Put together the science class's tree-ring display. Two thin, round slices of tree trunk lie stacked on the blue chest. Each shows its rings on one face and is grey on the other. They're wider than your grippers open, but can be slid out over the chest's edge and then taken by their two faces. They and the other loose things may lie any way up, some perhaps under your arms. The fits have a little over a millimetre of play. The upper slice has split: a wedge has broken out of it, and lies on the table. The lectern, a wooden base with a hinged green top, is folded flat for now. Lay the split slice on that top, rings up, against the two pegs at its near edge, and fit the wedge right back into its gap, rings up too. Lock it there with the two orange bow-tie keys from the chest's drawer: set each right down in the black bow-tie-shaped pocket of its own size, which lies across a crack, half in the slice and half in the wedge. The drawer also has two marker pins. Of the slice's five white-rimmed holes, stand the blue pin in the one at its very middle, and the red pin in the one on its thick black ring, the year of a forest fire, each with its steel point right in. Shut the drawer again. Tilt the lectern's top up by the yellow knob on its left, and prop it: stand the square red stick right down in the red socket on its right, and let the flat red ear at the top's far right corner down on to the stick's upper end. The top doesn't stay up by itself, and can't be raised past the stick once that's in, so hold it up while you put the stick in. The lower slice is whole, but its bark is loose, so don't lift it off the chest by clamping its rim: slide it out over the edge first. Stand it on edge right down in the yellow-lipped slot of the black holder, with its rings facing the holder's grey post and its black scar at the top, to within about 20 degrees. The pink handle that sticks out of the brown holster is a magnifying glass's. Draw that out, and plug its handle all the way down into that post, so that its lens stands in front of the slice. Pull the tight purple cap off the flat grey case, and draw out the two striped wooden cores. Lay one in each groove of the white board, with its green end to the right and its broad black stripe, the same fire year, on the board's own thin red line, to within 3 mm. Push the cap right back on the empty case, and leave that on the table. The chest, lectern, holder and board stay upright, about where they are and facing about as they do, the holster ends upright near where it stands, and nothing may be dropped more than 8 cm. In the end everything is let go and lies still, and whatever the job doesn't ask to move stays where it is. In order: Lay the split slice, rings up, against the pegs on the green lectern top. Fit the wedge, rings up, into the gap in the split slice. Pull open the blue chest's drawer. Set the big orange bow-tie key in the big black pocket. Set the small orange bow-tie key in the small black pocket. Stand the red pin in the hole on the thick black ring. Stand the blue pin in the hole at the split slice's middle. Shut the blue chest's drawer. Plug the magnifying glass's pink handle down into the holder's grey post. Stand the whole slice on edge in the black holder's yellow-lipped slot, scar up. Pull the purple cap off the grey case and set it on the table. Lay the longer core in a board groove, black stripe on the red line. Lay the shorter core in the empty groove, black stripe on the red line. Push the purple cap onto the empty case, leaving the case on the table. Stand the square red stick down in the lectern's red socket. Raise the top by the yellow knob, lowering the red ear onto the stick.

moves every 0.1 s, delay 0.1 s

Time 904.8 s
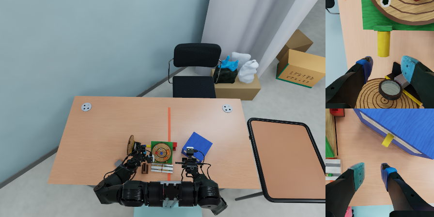C559 R539799328504590544600499494019e568761262 L469802349530562572497577436036e425745274

L500495496
hold
hold
hold
hold
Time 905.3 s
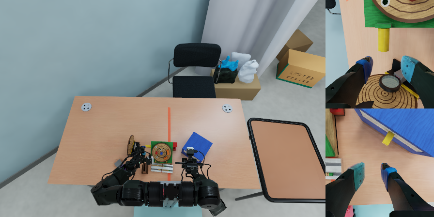C559 R539799328504590544600499494019e566761261 L469800347530562572496577436036e423743273

hold
hold
hold
hold
hold
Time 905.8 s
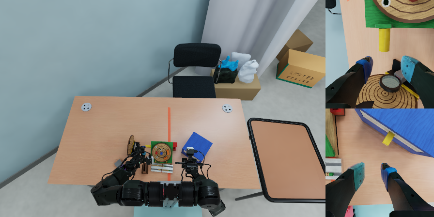C559 R539799328504590544600499494019e566761261 L469800347530562573497577436036e423743273

hold
hold
hold
hold
hold
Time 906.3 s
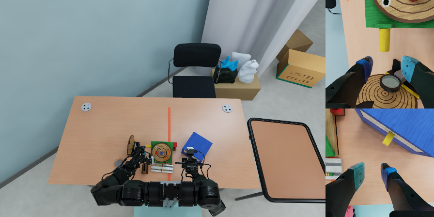C559 R539799328504590544600499494019e566761261 L469800347530562573497577436036e423743273

hold
hold
hold
hold
hold
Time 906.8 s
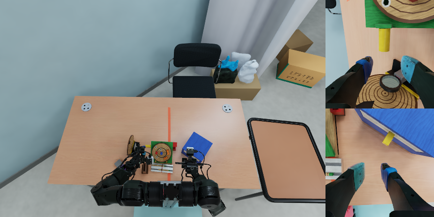C559 R539799328504590544600499494019e566761261 L469800347530562573497577436036e423743273

done
